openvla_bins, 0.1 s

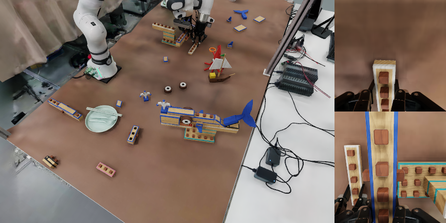R 142 -583 1381, 7 43 90, -91 -35 24, 32. L 224 -526 1443, -17 80 58, 90 37 -24, 32. Camera 901, -1 -57 -82

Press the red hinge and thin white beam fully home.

128 128 128 128 128 128 2 128 128 128 128 128 128 0
